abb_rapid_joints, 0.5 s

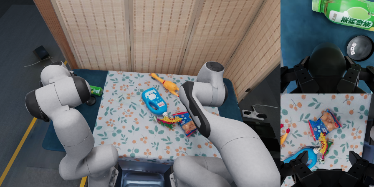R joints 0 -41 1 -152 1 112 45, 333 -243 311, 0 1 -100, -100 0 0, 85. L joints 21 21 11 -123 -4 143 -14, 486 549 92, -1 2 -100, 5 -100 -2, 70. Camera -122 22 1112, 54 3 -84, 7 -100 1
T_ROB_R: MoveAbsJ [0.4,-40.6,0.8,-152.4,1.0,112.0,45.3], vmax, fine, tool0;
T_ROB_R: g_MoveTo 85.0;
T_ROB_L: MoveAbsJ [20.5,20.6,10.9,-123.2,-4.0,143.4,-14.1], vmax, fine, tool0;
T_ROB_L: g_MoveTo 70.5;

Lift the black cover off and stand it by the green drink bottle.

T_ROB_L: MoveAbsJ [21.5,22.7,10.2,-120.6,-6.7,142.5,-10.8], vmax, fine, tool0;
T_ROB_L: g_MoveTo 30.4;
